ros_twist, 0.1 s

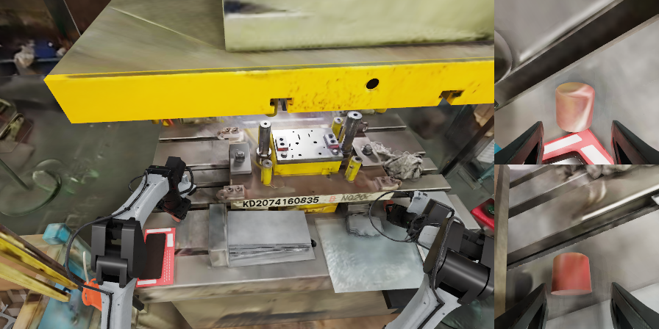R 440 -558 38, 82 -7 -57, -26 -93 -26, 53. L 475 234 53, 12 8 -99, -50 -86 -13, 56. Camera -47 9 870, 67 -4 -74, -7 -100 -1

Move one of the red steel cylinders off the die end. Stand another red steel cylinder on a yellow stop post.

right_twist: {linear: {x: 0.018, y: 0.005, z: -0.014}, angular: {x: 0.03, y: -0.04, z: -0.01}}
right_gripper: {position: 0.048}
left_twist: {linear: {x: 0.005, y: 0.002, z: -0.031}, angular: {x: 0.00, y: 0.02, z: -0.02}}
left_gripper: {position: 0.057}
